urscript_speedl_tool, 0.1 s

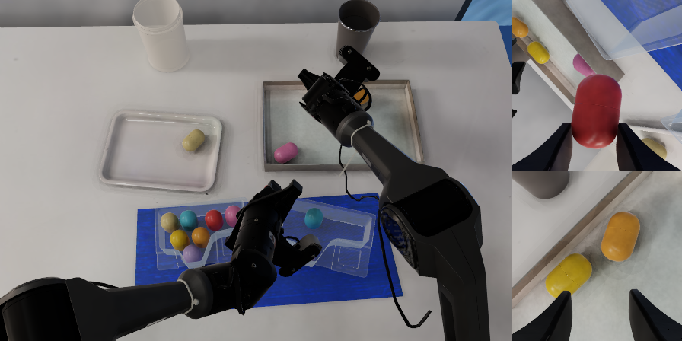R 157 780 517, 25 82 52, 73 19 -66, 39. L 13 735 295, 14 60 79, -67 64 -37, 31. Camera 855, -1 91 42, 100 1 0

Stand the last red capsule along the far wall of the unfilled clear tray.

speedl(in_tool([0.070, -0.010, 0.056, -0.01, -0.06, 0.89]), a=5) # right
rq_move(157) # right
speedl(in_tool([0.140, -0.179, -0.019, 0.25, -0.08, 1.27]), a=5) # left
rq_move(187) # left
